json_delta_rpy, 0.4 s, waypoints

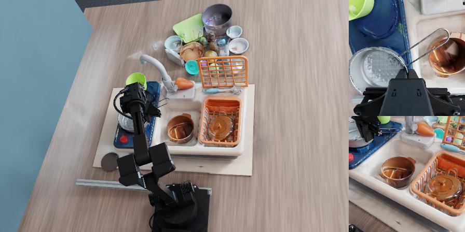R 239 106 165, 3 11 -99, -16 -98 -11, 7. Camera -206 -242 976, 47 27 -84, 12 -96 -25

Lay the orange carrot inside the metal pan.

{"arm": {"position": {"x": -0.3, "y": 0.6, "z": -3.6}, "rotation": {"roll": -0.1, "pitch": 0.1, "yaw": 0.0}, "grip": 0.46}}
